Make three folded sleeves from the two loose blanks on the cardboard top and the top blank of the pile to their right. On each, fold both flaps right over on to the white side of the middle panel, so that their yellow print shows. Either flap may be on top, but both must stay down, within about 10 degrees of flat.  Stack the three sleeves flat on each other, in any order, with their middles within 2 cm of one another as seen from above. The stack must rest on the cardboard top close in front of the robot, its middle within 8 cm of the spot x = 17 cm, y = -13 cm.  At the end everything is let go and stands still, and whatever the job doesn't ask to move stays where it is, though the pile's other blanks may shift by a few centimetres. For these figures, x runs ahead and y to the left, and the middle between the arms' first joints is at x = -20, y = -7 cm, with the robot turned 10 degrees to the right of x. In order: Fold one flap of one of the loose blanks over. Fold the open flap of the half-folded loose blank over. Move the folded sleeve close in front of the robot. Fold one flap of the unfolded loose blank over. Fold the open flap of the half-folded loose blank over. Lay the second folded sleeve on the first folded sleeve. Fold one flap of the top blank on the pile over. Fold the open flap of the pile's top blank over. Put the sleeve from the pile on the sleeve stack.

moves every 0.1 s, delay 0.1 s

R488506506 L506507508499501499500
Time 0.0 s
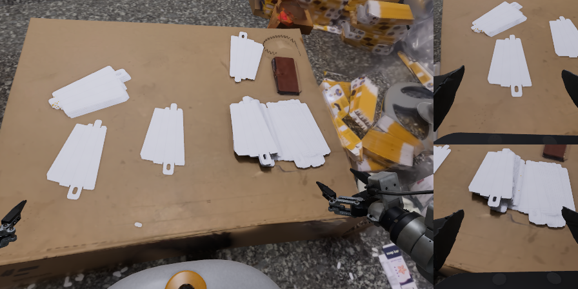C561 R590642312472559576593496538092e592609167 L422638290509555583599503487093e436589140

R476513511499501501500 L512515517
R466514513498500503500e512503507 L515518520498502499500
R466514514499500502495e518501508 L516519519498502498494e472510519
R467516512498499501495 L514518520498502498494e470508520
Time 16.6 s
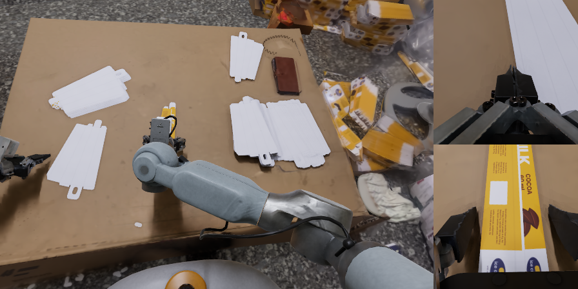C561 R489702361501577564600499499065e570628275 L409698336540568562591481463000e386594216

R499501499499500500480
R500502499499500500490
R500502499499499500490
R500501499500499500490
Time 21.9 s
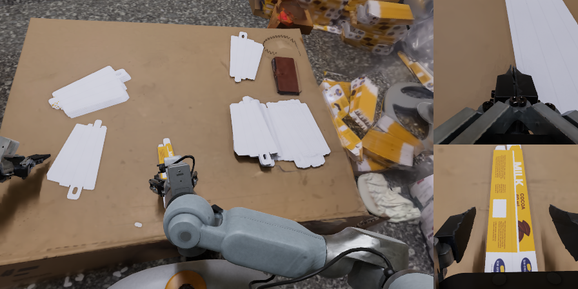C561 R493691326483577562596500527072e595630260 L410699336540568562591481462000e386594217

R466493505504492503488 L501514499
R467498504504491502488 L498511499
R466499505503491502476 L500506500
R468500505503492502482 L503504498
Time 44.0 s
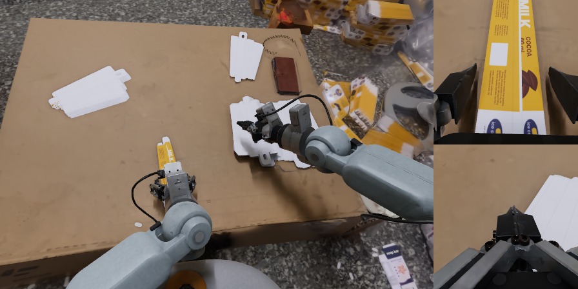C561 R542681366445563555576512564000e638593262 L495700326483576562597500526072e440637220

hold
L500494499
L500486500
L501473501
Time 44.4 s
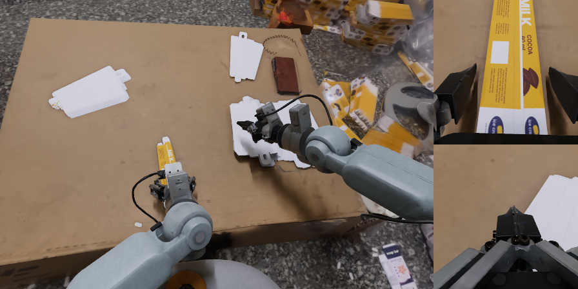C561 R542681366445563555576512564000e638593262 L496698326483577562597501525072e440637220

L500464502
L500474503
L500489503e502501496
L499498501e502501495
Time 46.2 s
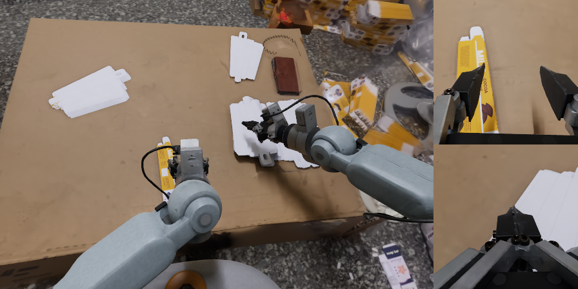C561 R548683368444563555576512563000e638592262 L510680338498574568600496507051e441636230

R514505504 L524498525503509500479
R514505504 L524501523502509500485
R514505504 L525503523502509500474
R514506504 L525504525503509499478e497486534
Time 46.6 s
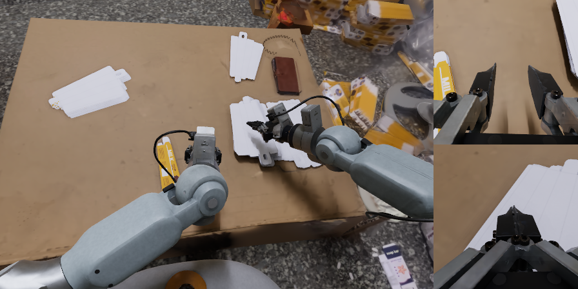C561 R552684369444563555576513563000e638592262 L521679348509571570600494493026e440632242

R514506504 L524505524503509500485e495484536
R513506503 L520508525503509501485
R512506503499501500500 L522512523502509500489
R512507503 L520513521502508500494
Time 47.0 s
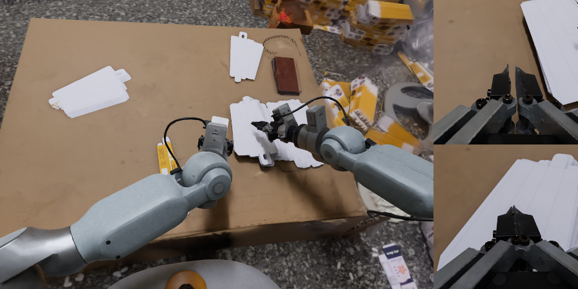C561 R557686371445563555577513563000e638592262 L532681357520568571598493479000e441628253

R508505502 L510509515501504501500
R505504501 L506511511501503501500e499490517
R503504501 L508512509501505500500e498489517
R504505501e498505497 L505513509501504501500
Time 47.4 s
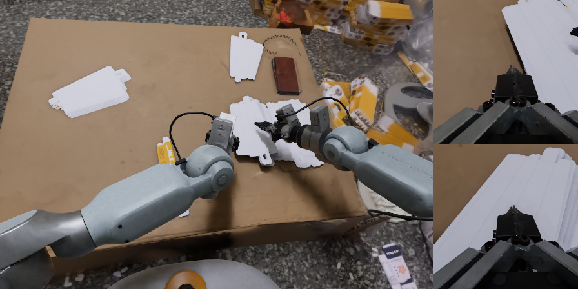C561 R559688372445563555577513562000e638593262 L538685362526566570596492472000e442625259

R504505500e498505497 L502512508501503501500
R504504499 L504509506
R503503500 L502507506501502500500
R502502500 L502506504
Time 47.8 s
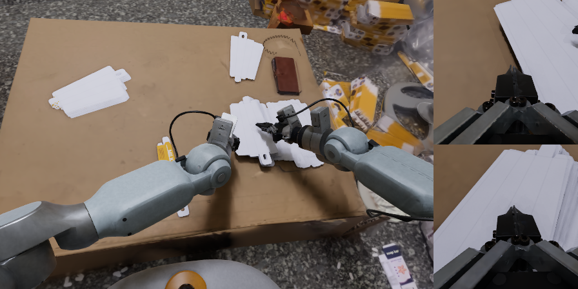C561 R560689372445563555577513562000e638594262 L540688364529565570594493468000e443624261

R502502500 L500506504
R502502500 L502505504500502501500e500494509
R502502500 L503505505e499493510
R501502500 L500504505501501500500
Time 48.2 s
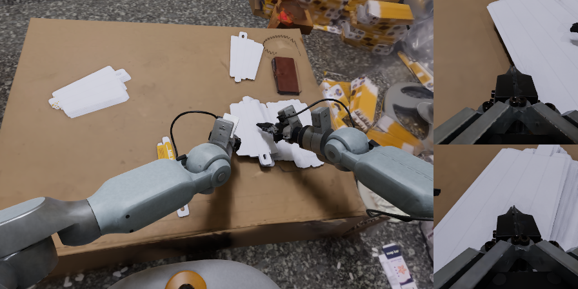C561 R561690372445563555577513562000e638594262 L541690365530565570594493466000e444623263

L499504502
L498502501
L497502501
L498502501
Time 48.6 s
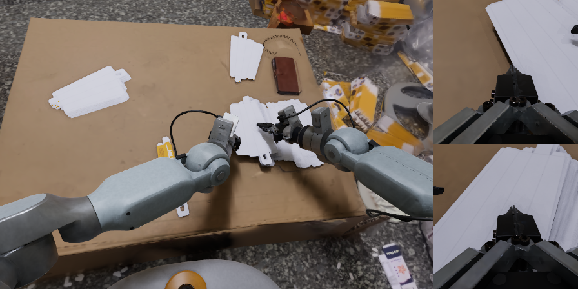C561 R561690372445563555577513562000e637594262 L541691366531565570594492466000e444622264

L498501501
L498501501
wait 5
R502506500 L500507502
R504512500 L501515503
R503514499 L502515502
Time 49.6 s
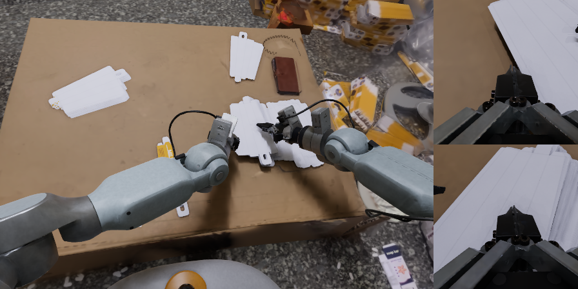C561 R562692372445563555577513563000e637595262 L540693367531564570594493466000e444622264

R502512499 L502511499
R500507500 L505505499
R502506498 L508502499
R502505497 L511499500
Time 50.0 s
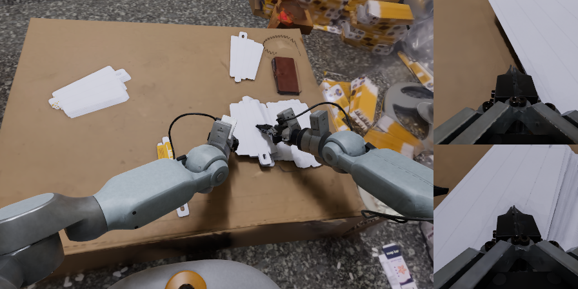C561 R561693373444562555577513563000e636596262 L542696367530565570594493466000e447622265

R502505497 L510499501
R502505497 L507495501e503496507
R502505497 L507490500e499495507
R502505497 L507486500
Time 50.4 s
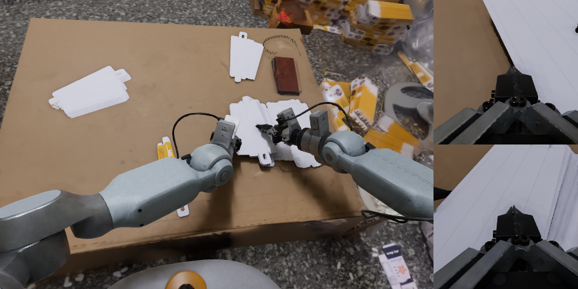C561 R561693373444562555577513563000e636596262 L543695368529565570594494466000e448622266

R502505497 L508485499
R502498497 L504491498
R502491497 L500498497
R510491500 L501503499
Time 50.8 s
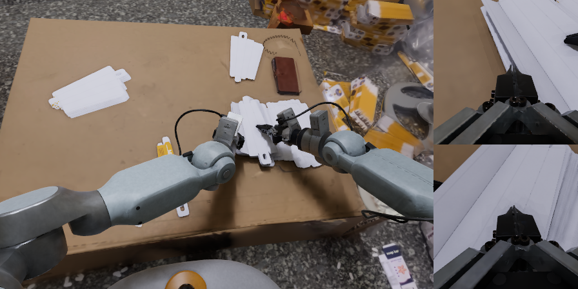C561 R562693372445563554577513562000e636596262 L543692368530565570594493466000e448621267

R516493505 L509505500
R515500506 L515503500
R510504505 L514503501
R503507502 L508502501
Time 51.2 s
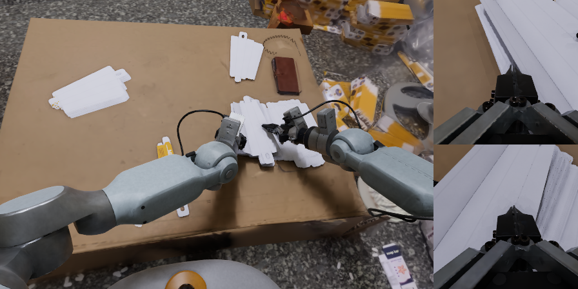C561 R567692373445563555577513562000e637594262 L547693369530565570594493466000e450621268

R501509501 L504500500
R501507500 L506493502e502495507
R502506499 L511486503e505493509
R502505498 L515483504502504499500
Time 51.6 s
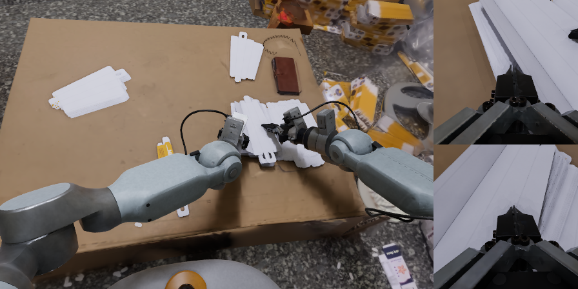C561 R566693374444562555577513563000e636595262 L549691370530565570594493466000e451620269

R502505498 L515485501502508499500
R502505498 L514489502503509499500
R502505498 L516489504504510498500
R502505498 L516496503504511498500
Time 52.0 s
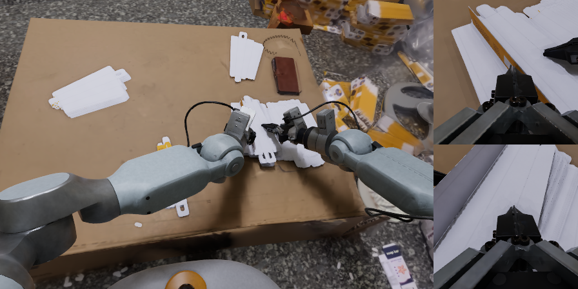C561 R566693374444562555577513563000e636595262 L556686370541561568588492454000e451617273

R502505498 L511501505504510499500
R502505498 L509508504504510499500
R502505497 L510511504504510499500
R502495498498503499500 L506516502503509499500
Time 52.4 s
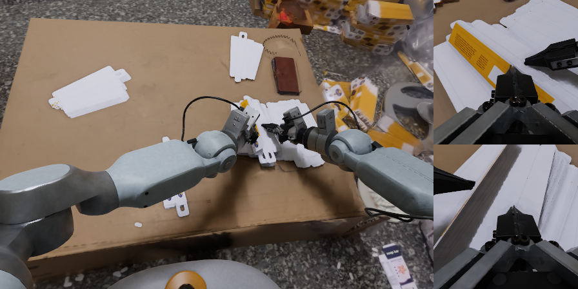C561 R566693374444562555577513563000e637595262 L561688372553555564580494440000e450615275

R503485498497506499500 L502518502503508499500
R510487500498507499500e507496489 L497515501502505500500
R513492504499505500500e503501491 L496508500
R514499503498505500500 L499503499501501500500
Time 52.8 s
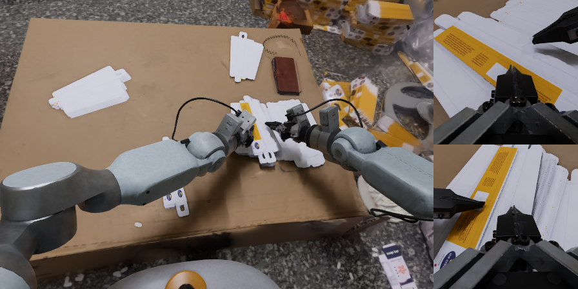C561 R570690374450565557582514556000e639594260 L561692372558553562575495434000e452614275

R513499505499504500500 L499503499
R512499504499503500500 L498504499500501500500
R511499503499503500500 L498504499
R510499502 L497505499
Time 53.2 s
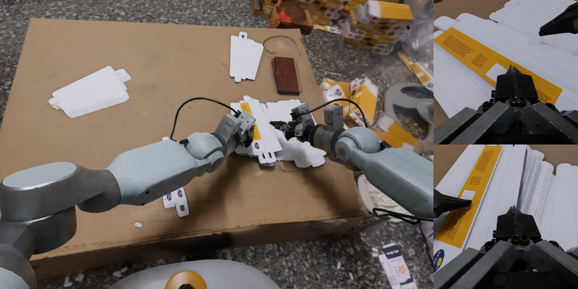C561 R574690376452565559584515552000e639594259 L561692372560552561574495433000e451614275

R508500502500502500500 L497505498500501501500
R508500502500503500500 L497505498
R508499503499503500500 L497506498
R506498503 L497506499
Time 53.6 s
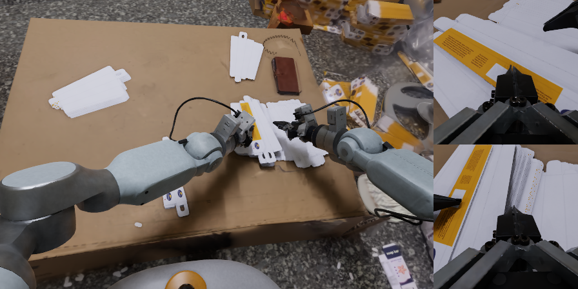C561 R576691376454566559586516549000e639594258 L561692372560551561573496432000e451614276

R504498502 L497505499
R503498502 L497505498
R502498501 L497505498
R502498501 L497505499
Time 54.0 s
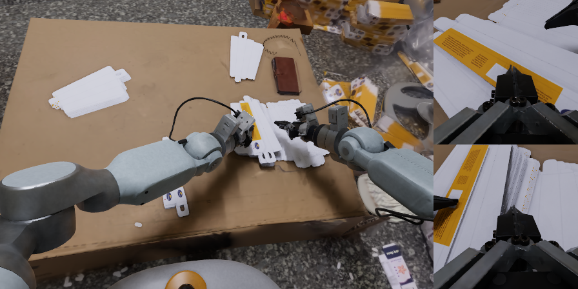C561 R577690376454566559586516549000e639593258 L561692372560551561573496432000e451614276

R502498501 L497505499
L497505499
L497505499
L497505499
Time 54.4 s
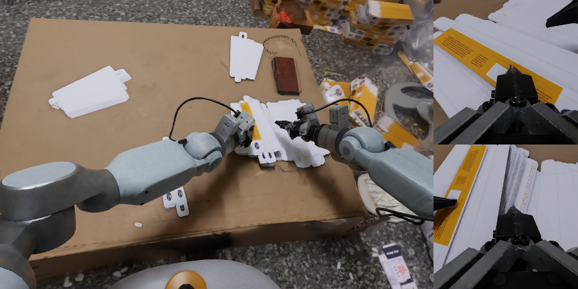C561 R578690376454566560586516548000e640593258 L561692372560551561573496432000e451614276

R496501494 L497505499
R493502487 L497505499
R494507488 L497505499
R497511495 L497505499
R499511499 L497505499
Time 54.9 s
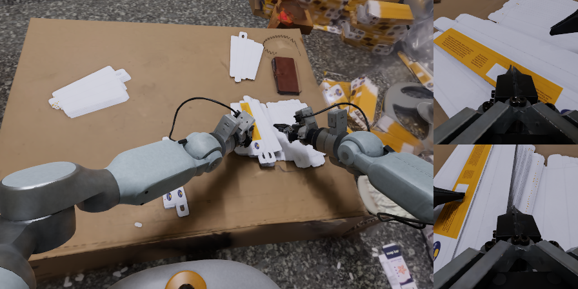C561 R576691374454566560586516548000e640593257 L561692372560551561573496432000e451614276

R499510498 L497505499
R497505497 L497505499
R494503496 L497505499
R491502496 L497505499
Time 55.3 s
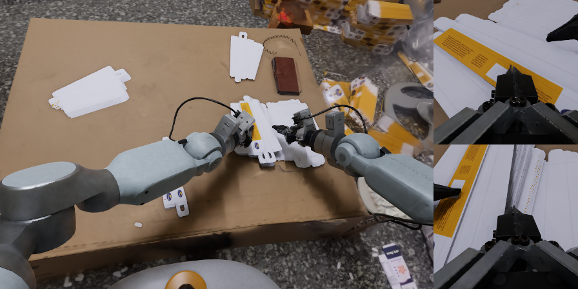C561 R575693373455566560586516548000e639594257 L561692372560551561573496432000e451614276

R491502496 L497505499
R494500496 L497505499
R494498496 L497505499
R494495496 L497505499
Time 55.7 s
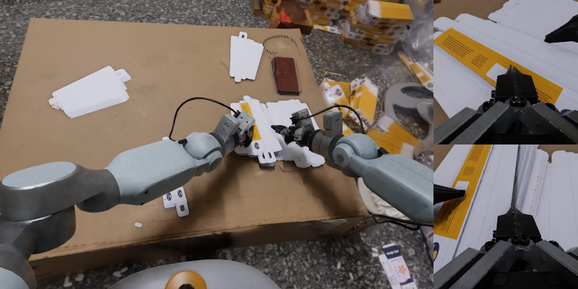C561 R574692373455566560587515548000e640594257 L561692372560551561573496432000e451614276

R493493495 L497505499
R493496496 L497505499
R494500496 L497505499
R496502496 L497505499
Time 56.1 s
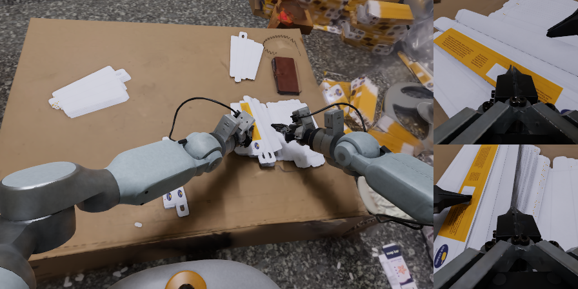C561 R574690373455566560587515548000e640593257 L561692372560551561573496432000e451614276

R496502496 L497505499
R496502496 L497505499
R496503497 L497505499
R496503497 L497505499
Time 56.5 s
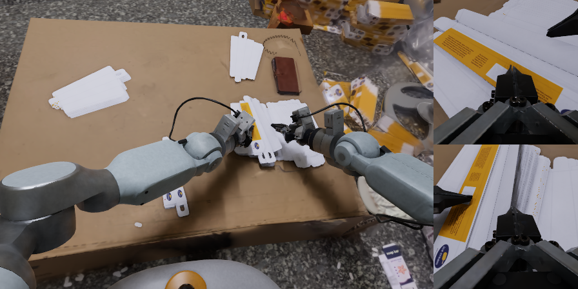C561 R574690373455566560586515548000e640593257 L561692372560551561573496432000e451614276

R497502497 L498505499
R494499496500498500500 L498504499
R491496495500497500500 L497504498
R491495497501496500500 L497504498
R495494500502496500500 L498505499
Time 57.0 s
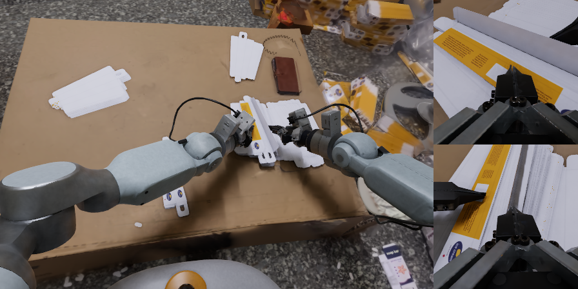C561 R569690370452566558584517552000e640593257 L561692372560551561573496432000e451614276

R495496501503496499500 L498505499
R495499501503497499500 L498505499
R494502501502496500500 L497504498
R494504501502496500500 L497504498
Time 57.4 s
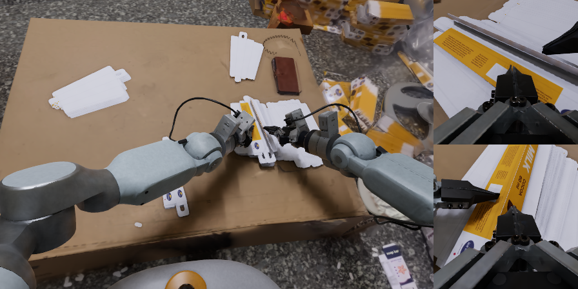C561 R565690369448564556580516558000e640594257 L561692372560551561573496432000e451614276

R500508504502497499500 L498496499
R503510504502497499500 L498487499
R505507505 L494474497499498499500
R507504505 L493462496499496497500
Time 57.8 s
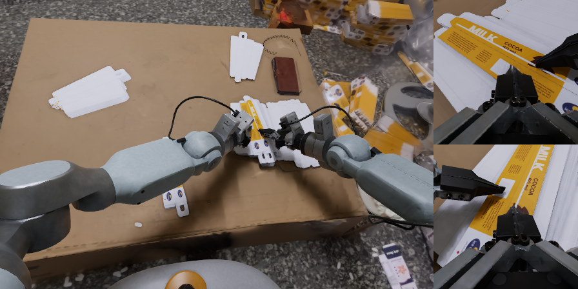C561 R563692369445563554577515562000e638596258 L558690371558554561574496433000e447613276

R506505504501500499500 L494456494498495497500
R506505503 L501469495499498498500
R507504502 L498471494500498497500e486502493
R507504501 L486471492499495498500e480503488
